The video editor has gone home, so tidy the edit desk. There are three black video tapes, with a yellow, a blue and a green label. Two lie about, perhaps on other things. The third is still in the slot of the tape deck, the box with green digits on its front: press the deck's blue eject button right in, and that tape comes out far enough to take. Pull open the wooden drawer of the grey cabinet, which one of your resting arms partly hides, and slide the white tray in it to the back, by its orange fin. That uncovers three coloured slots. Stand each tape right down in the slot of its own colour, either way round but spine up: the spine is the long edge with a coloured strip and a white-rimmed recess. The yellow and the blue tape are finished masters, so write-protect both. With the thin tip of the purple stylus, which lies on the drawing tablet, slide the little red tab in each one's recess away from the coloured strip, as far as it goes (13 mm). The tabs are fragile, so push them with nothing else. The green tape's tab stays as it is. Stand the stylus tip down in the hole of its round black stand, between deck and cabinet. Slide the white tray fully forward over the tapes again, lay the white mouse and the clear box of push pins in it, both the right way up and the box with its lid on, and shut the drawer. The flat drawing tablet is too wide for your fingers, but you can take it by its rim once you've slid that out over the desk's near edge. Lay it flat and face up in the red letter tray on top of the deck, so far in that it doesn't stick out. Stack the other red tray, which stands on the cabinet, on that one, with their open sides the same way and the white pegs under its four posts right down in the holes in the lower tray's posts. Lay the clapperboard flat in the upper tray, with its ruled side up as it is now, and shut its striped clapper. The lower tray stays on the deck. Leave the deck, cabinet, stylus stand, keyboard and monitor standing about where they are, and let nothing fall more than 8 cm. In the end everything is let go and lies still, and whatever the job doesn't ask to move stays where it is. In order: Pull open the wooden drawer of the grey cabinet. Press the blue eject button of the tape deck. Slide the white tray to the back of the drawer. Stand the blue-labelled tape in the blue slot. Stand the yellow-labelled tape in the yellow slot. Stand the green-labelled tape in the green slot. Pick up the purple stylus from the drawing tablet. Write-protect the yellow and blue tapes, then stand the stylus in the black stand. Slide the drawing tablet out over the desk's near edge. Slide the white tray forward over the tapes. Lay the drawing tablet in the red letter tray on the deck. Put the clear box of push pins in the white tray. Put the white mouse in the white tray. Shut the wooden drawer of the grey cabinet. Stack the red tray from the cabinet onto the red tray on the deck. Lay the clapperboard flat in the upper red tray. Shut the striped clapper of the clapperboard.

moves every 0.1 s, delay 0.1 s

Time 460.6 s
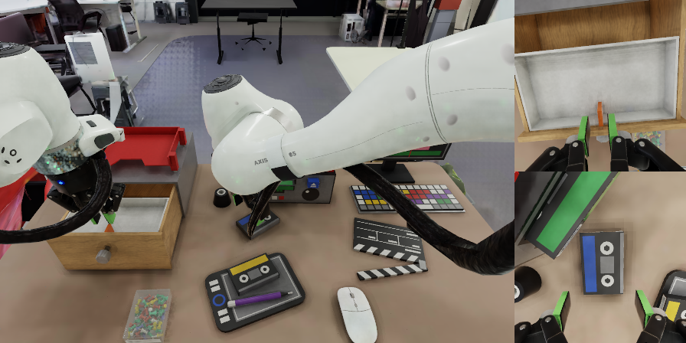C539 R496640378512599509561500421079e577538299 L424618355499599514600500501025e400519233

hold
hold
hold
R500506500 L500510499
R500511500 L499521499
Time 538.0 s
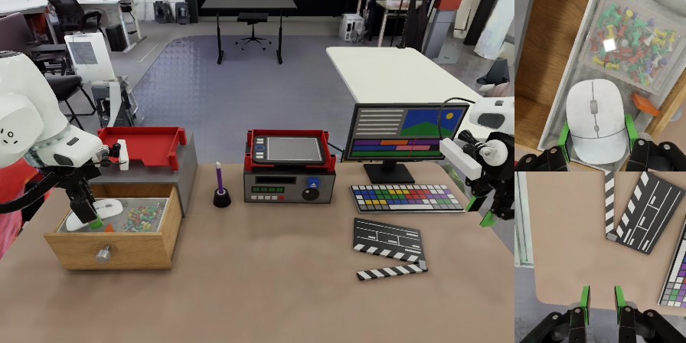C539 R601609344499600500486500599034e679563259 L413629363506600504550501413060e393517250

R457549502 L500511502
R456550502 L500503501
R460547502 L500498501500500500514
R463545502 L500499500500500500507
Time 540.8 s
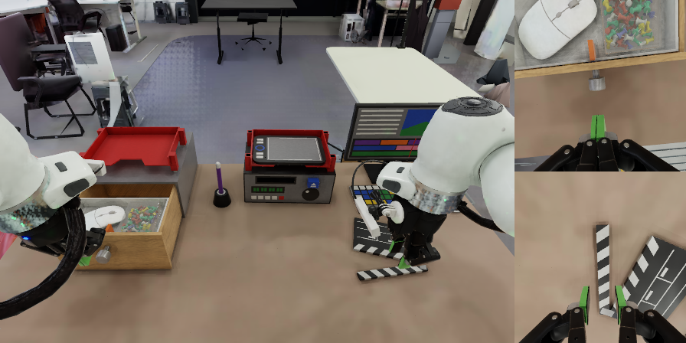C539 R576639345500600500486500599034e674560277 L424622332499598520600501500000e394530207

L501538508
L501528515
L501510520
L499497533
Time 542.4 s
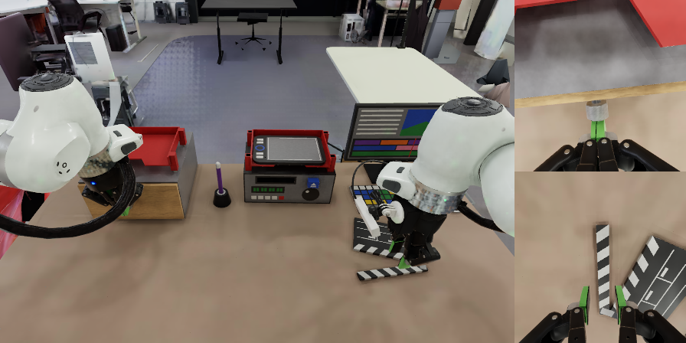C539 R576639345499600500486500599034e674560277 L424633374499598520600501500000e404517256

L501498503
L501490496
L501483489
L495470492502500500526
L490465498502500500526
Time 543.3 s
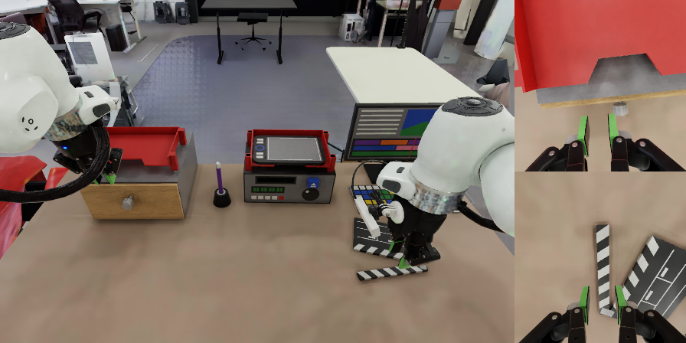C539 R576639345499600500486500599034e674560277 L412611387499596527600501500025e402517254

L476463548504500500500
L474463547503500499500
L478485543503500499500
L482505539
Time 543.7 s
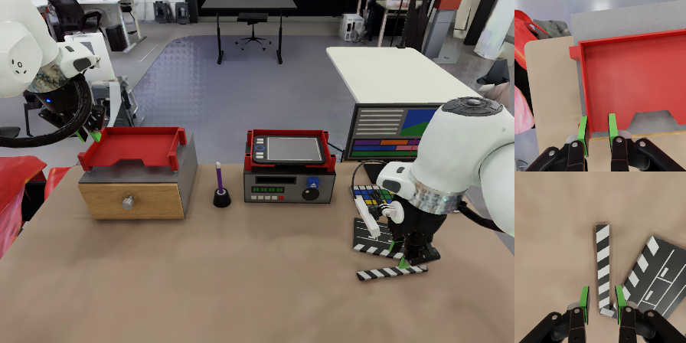C539 R576639345499600500486500599034e674560277 L401598407499594533600501501025e401518266

L492512521
L499501507
L504493496
L503497496
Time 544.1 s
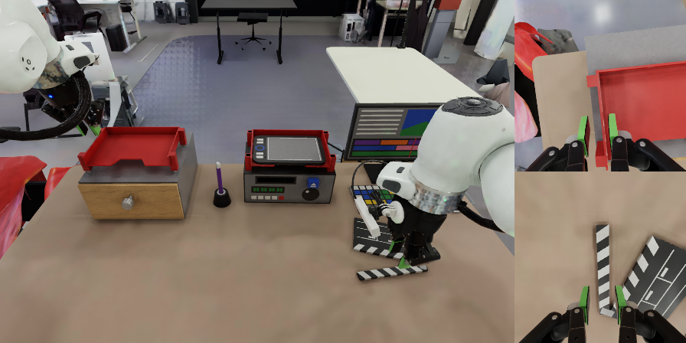C539 R576639345499600500486500599034e674560277 L398601412499594534600501501025e401520273

L502501499
L502500500
L502498500
L502499500
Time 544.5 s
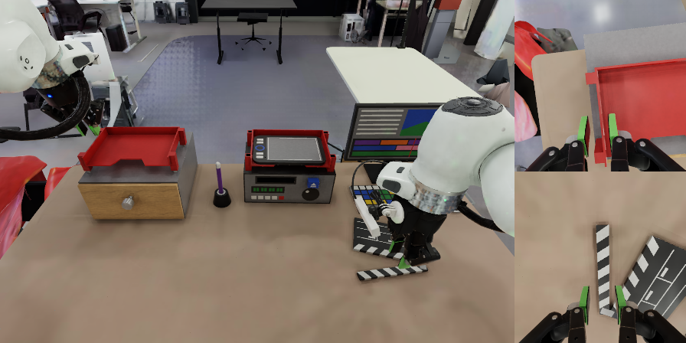C539 R576639345499600500486500599034e674560277 L399601412499594534600501501025e401520272

hold
hold
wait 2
L500505499
L500509500
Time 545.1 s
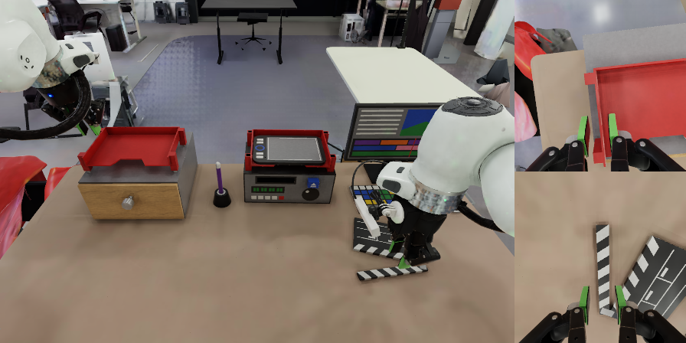C539 R576639345499600500486500599034e674560277 L399601412499594533600500501025e401520272

L500519501501500500500
L499526502
L499524502
L499515502
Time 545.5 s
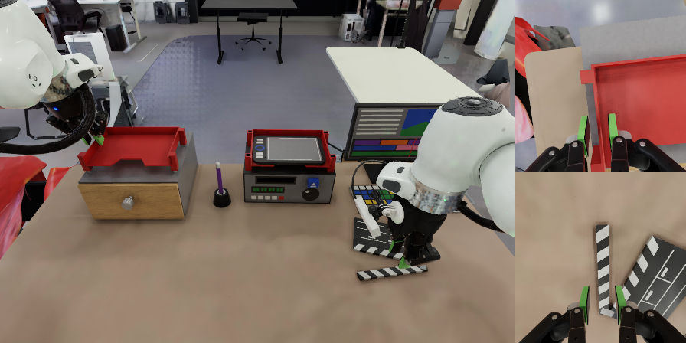C539 R576639345499600500486500599034e674560277 L399611412499594534600500501025e401520274

L499504502501501500474
L499502501501501500474
L499501501501500500477
L500500500500500500487
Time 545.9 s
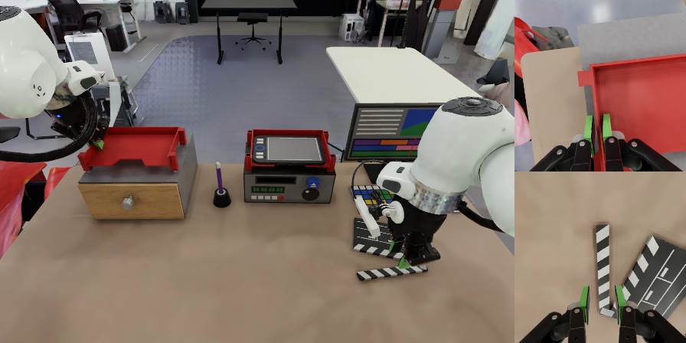C539 R576639345499600500486500599034e674560277 L399612412500594534600500500004e401520275

hold
hold
L500489500
L500479500
L511470501
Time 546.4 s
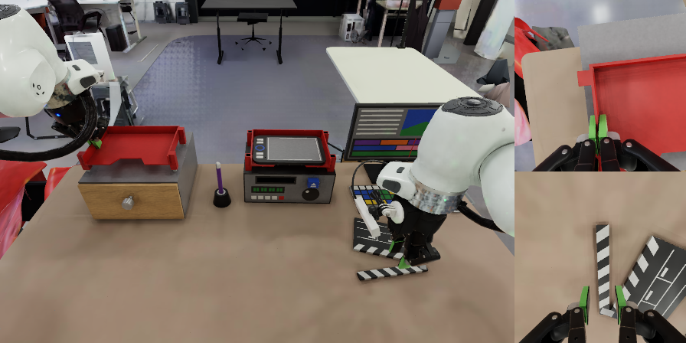C539 R576639345499600500486500599034e674560277 L399608412500594534600500500004e402520274

L522470502
L545483506
L558494507
L565501508500500500496
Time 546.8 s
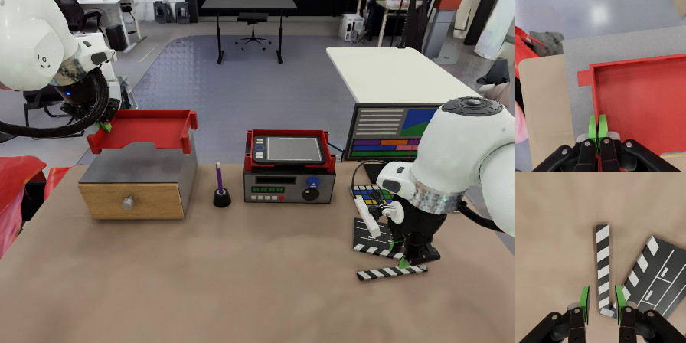C539 R576639345499600500486500599034e674560277 L416600413500594534600500500004e404520273

L562499509
L559496509501500500496
L562497508
L563499509500501500496
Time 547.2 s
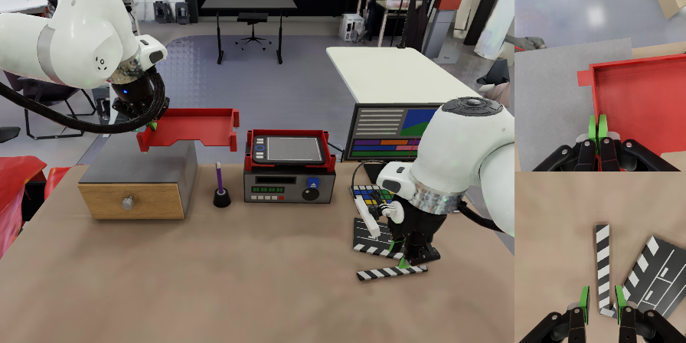C539 R576639345499600500486500599034e674560277 L443600415501594535600499499004e409522279

L561498510
L561497510
L562497509
L563497509
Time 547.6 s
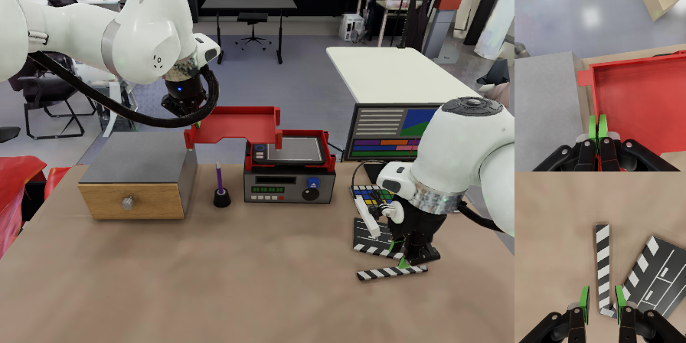C539 R576639345499600500486500599034e674560277 L470599418502594534600499498004e417528288

L562497510500500500496
L556501509
L549504508
L530508506
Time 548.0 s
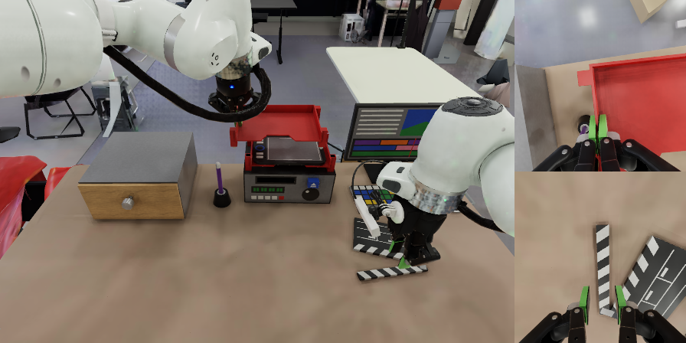C539 R576639345499600500486500599034e674560277 L494600420502594534600499497004e425535296

L516509504
L503505502
L501499502
L500498501
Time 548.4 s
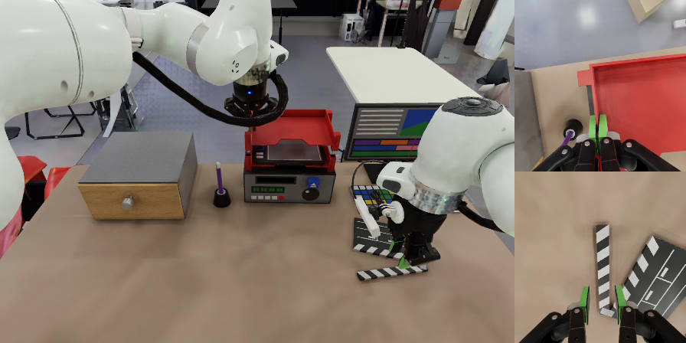C539 R576639345499600500486500599034e674560277 L498603421502594534600499497004e429539299

hold
hold
hold
hold
hold
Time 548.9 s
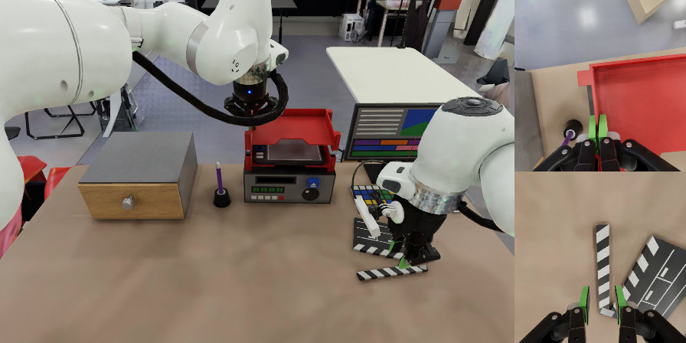C539 R576639345499600500486500599034e674560277 L498603421502594534600499498004e429539299

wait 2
L500503500501501500496
L500506500
L499507499
L499506500
L499505500
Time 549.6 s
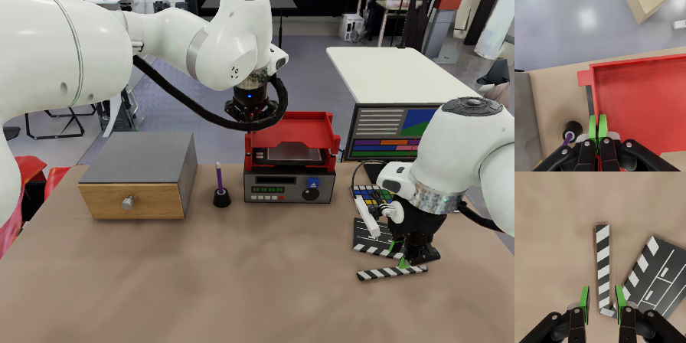C539 R576639345499600500486500599034e674560277 L498605421502594535600499497004e429538299

L499507500
L499507500
L499506501
L500503501
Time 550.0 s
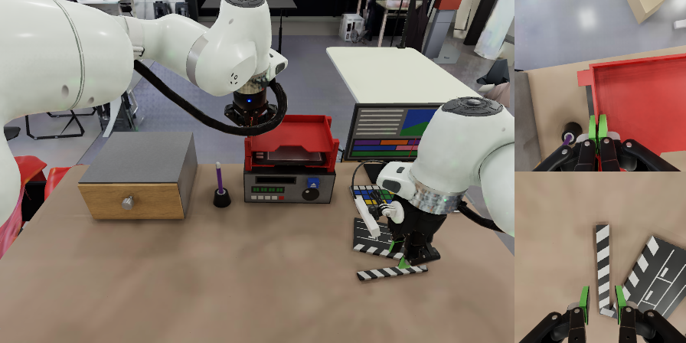C539 R576639345499600500486500599034e674560277 L498607421502594535600499497004e429538299

hold
hold
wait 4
R499506500 L500501500500500501522
R499512500 L500501500500500501522
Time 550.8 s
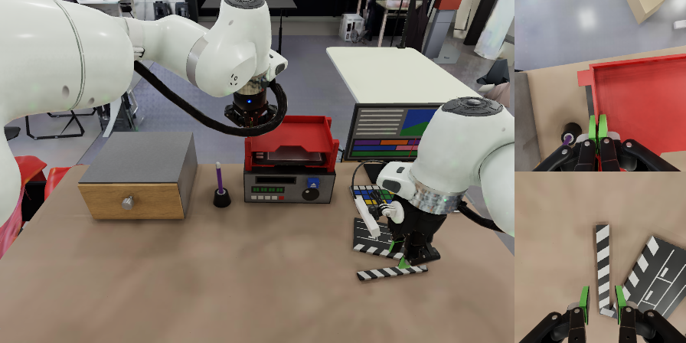C539 R576639345500600500486500599034e674560278 L498608421502593535600499497005e429538299

R498524501500499499500 L500494500500500501520
R498530501 L500486499500500500511
R498526501 L497471497
R498517501 L493463494
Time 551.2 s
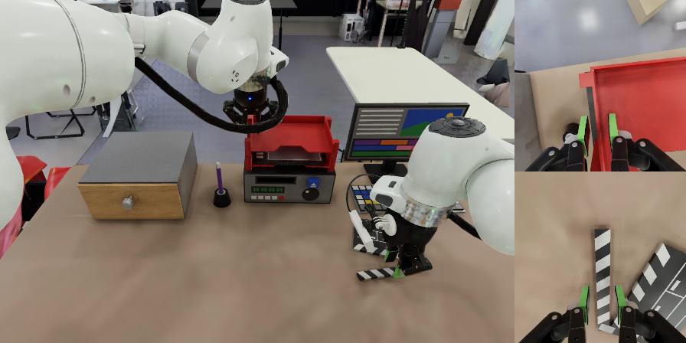C539 R575650345501600499485501599034e673560280 L498603421502593536600500497026e428537297

R500507500501501500466 L476469482
R499503500501500500466 L461481473
R499500499500500500469 L449490465499500500540
R501497499500500500478 L448489464500500499540
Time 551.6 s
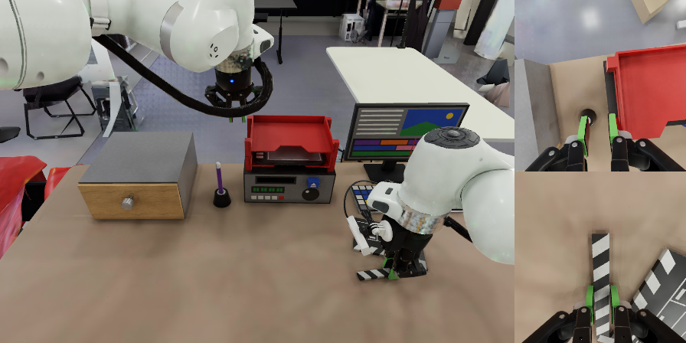C539 R575651345501600500485500599018e673561281 L484593413501594535600500498028e421528287

R501498498499500500482 L450491463500501499540
R501498498500500500482 L449492464500501499540
R501489499500500500482 L453492467500501500540
R501480499 L458492470500501500531
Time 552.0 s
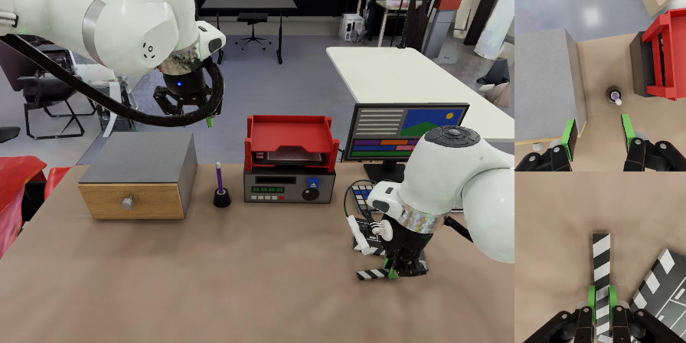C539 R575651345501600500485500599017e673560280 L462589399501594535600500497064e410520269

R500460500 L473496478500500500522
R498448502 L483498486500500499513
R494438505499499500490 L496499495
R491437507499498500490 L499499498
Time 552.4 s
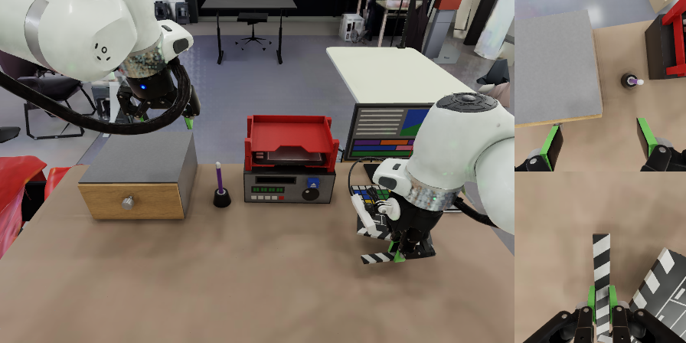C539 R574631346500600500485500599017e671557279 L454588393501594535600499498086e406517260

R488437510 L500498499
R488438511500498499490 L501499498
R484446515500497499490 L501499498
R479453519500497499490 L500499498
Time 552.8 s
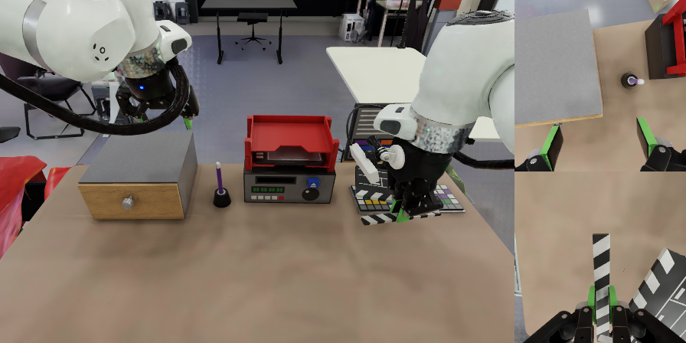C539 R568606352501600501482499598017e664550284 L454588393501594535600499497086e406517260

R472466526499496499490
R468473530499495499490
R461485537500495500490
R457491540500495500490
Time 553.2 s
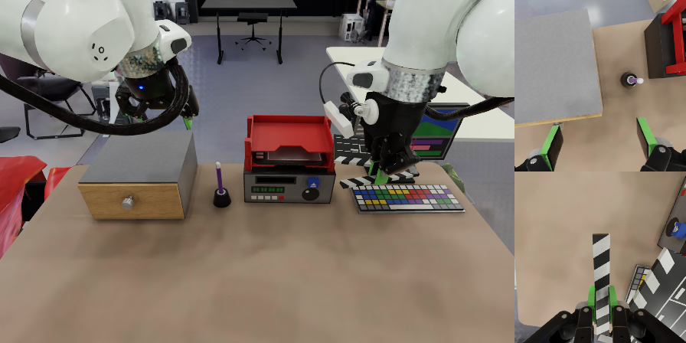C539 R554595364501600502475499597017e648543294 L454588392502594535600499497086e406517259

R454497543500494499490
R453498545500494499490
R452498546500494499490
R453499547500493500490
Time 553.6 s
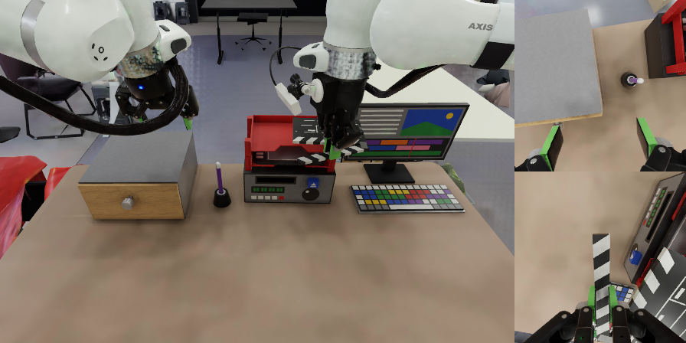C539 R534594382502600503466498594017e627542307 L454588393502594535600499497086e406517259

R465503541500495499490
R475507535500497499490
R491511525
R498511517
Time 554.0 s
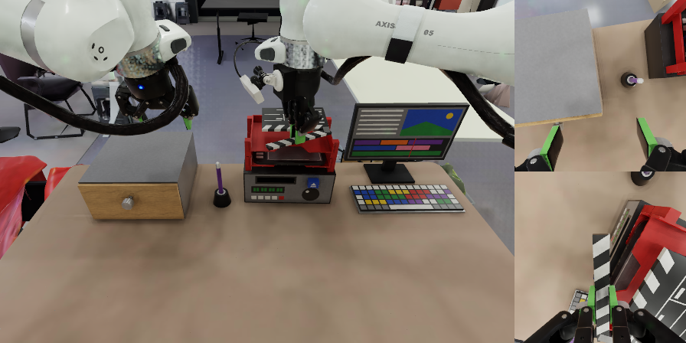C539 R522597397502600504461497592017e610547315 L454588392502594535600499497086e406517259

R503506507
R502501502
hold
hold
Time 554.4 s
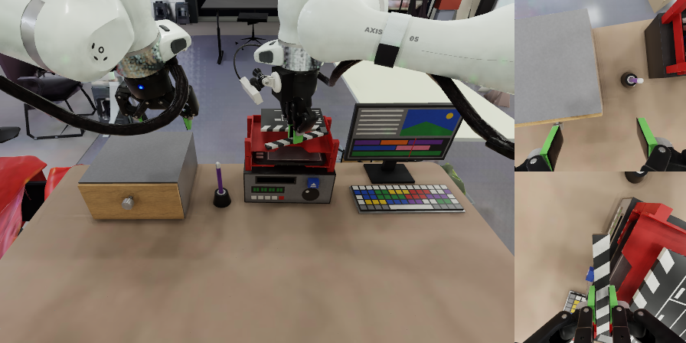C539 R523599398502600503461498592017e608550318 L454588392502594535600499497086e406517259

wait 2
R498504500498500501490
R496508500497501502490
R495515500498501502490
R497520501
R499519500
R500517500
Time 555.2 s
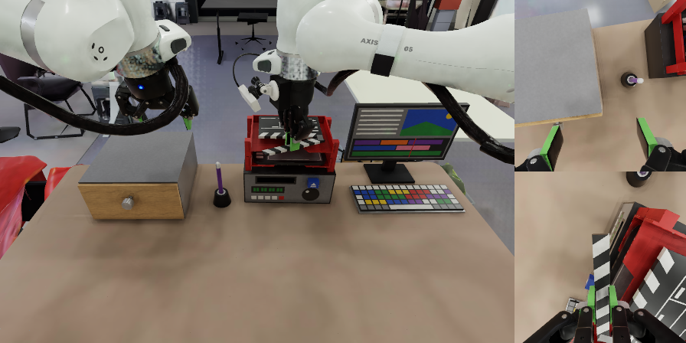C539 R522606398501600501462499592017e609552319 L454588392502594535600499497086e406517259

R500508500
R499503500
R500499500500500500516
R500499500500500500516
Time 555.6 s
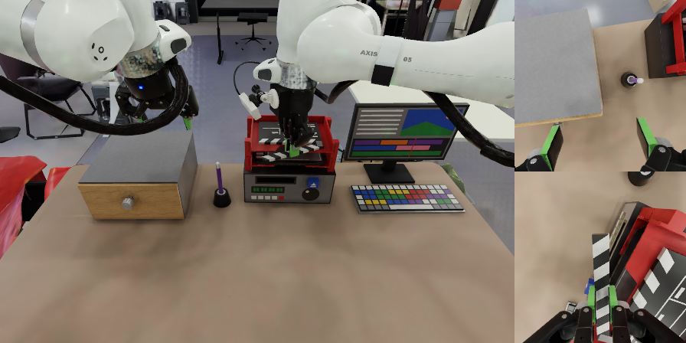C539 R522608398501600501462499592017e610552319 L454588392502594535600499497086e406517259

R499492498499504500516
R499485495499507500509
R495488484499521501467
R493497475499533501466
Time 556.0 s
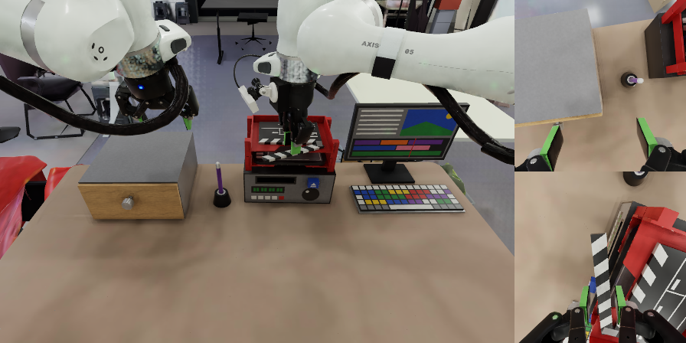C539 R521603397500600501478499598030e610551318 L454588392502594535600499497086e406517259

R494515479499525500469
R497523490499513500478
R499517509499506501488
R500507521
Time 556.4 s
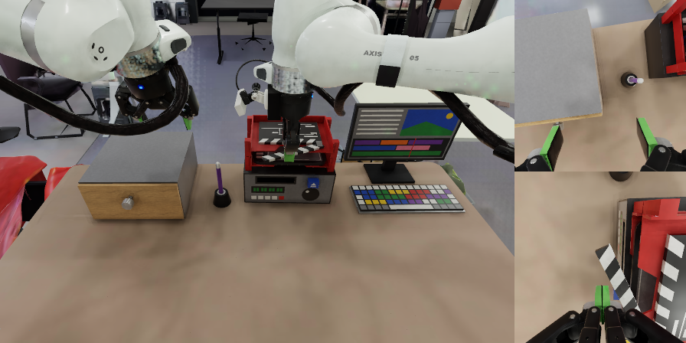C539 R519609392500600500504500600000e610550317 L454588392502594535600499497086e406517259

R501499528
R499500525
R498501519
R500501514
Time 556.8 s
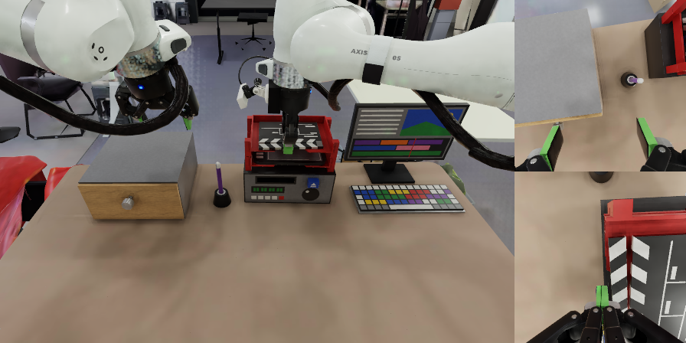C539 R519609402500600500504500600000e606553320 L454588392502594535600499497086e406517259

R501501507
R500502503
R500502501
R500502501
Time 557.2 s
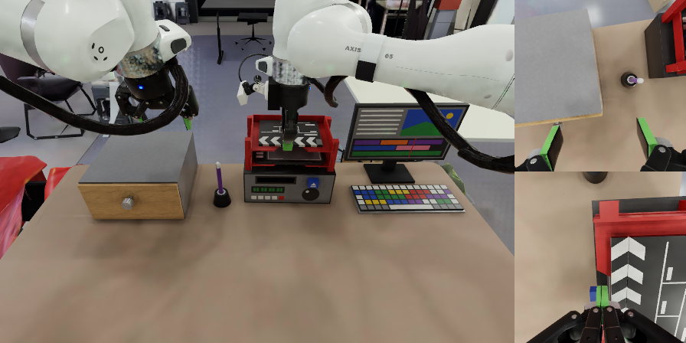C539 R520609403500600500504500600000e605554320 L454588392502594535600499497086e406517259

R500500492
R500498482
R517487468
R535477460
R549472457500500500540
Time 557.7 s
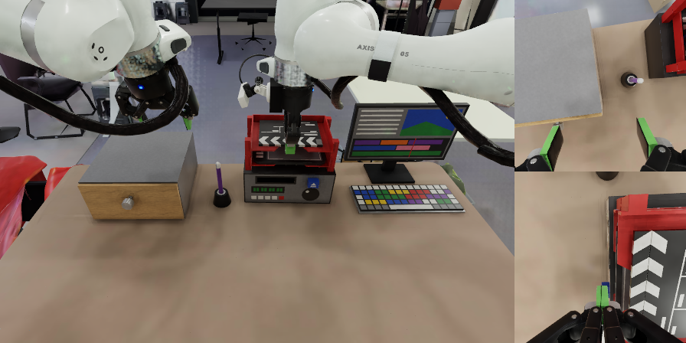C539 R526603393500600500504500600000e614549315 L454588392502594535600499497086e406517259

R549474456500500501540
R544476459500500501540
R542477462500500501540
R530485472500500500540
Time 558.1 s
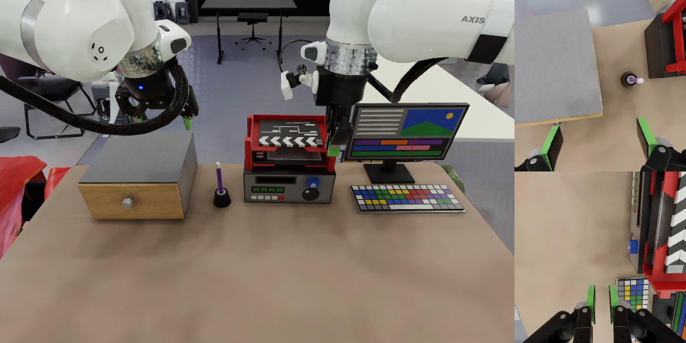C539 R545592377500600500504500600028e633540302 L454588392502594535600499497086e406517259

R517491481500500500540e517495483
R505498492499500500540e505498494
R501500497499500500540
R500501499500500500532
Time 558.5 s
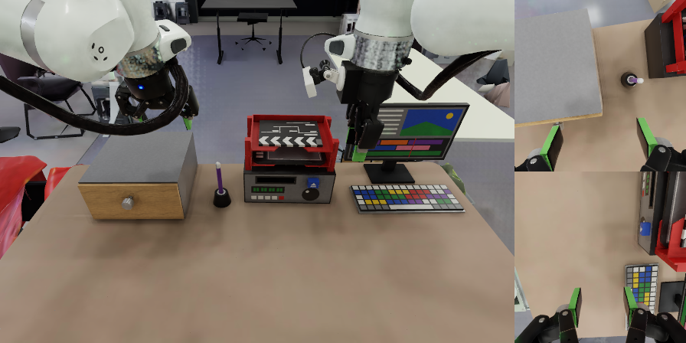C539 R549590372500600500504500600063e639538296 L454588392502594535600499497086e406517259

R500500499500500500523
R500500499500500500515
R500500499500500500506
hold
